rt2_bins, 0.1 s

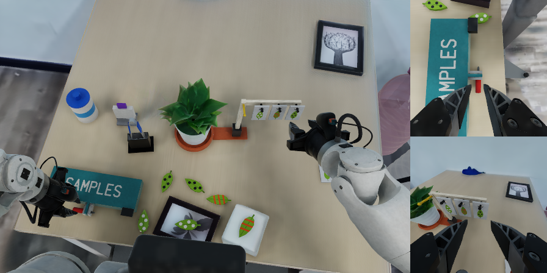R 465 -214 182, 74 30 -60, 33 -94 -6, 45. L 220 352 51, -1 -26 -96, -100 3 0, 24. Camera 20 -25 988, 43 6 -90, 13 -99 0

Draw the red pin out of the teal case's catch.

0 128 128 128 128 128 128 113 128 128 128 128 128 128 179
